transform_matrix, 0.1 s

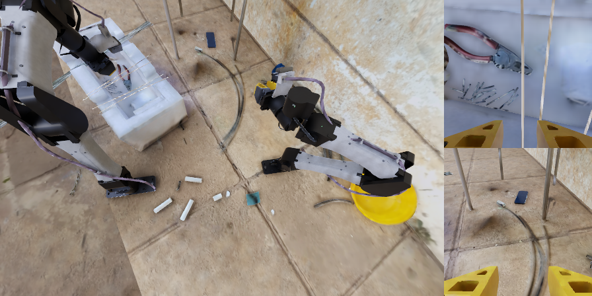R 256 -217 301, 96 16 -22, 16 -99 1, 32. L 441 352 234, 31 -7 -95, -76 -62 -20, 21. Camera -82 24 702, 29 -13 -95, -15 -98 9
right matrix: 0.211 0.162 0.964 0.256 0.040 -0.987 0.157 -0.217 0.977 0.005 -0.215 0.301; gripper: 0.032
left matrix: 0.576 -0.756 0.311 0.441 -0.780 -0.622 -0.066 0.352 0.243 -0.204 -0.948 0.234; gripper: 0.021

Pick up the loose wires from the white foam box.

right matrix: 0.209 0.161 0.965 0.256 0.040 -0.987 0.156 -0.218 0.977 0.006 -0.213 0.301
left matrix: 0.574 -0.757 0.312 0.442 -0.780 -0.622 -0.074 0.351 0.250 -0.201 -0.947 0.232; gripper: 0.020
